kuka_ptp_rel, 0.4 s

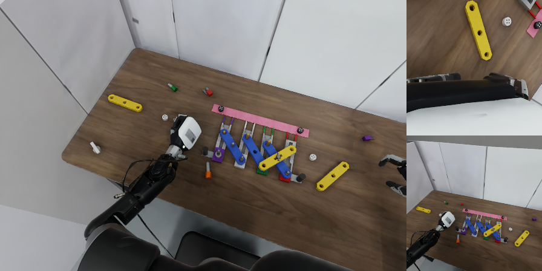R joints -3 -63 10 -11 -31 -9 11, 417 -348 135, 16 31 -94, 79 53 31, 43, tips -48 127 170, -44 186 167, -39 122 101, -55 121 97, -76 122 92. L joints -1 30 -22 -6 124 9 -17, 441 317 15, 49 63 -60, 80 -60 1, 39, tips 30 127 178, 28 183 175, 27 120 107, 46 120 106, 67 124 106. Camera 56 99 807, 42 13 -90, 31 -95 0

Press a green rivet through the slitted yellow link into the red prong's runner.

R: GRIP(43.5)
L: PTP_REL {A1 0.10, A2 -0.34, A3 0.14, A4 0.37, A5 0.32, A6 -0.05, A7 0.44}
L: GRIP(3.2)
L: SET_thumb({thumb_x -2.3, thumb_y 11.5, thumb_z -3.9})
L: SET_index({index_x -1.9, index_y -10.6, index_z -2.4})
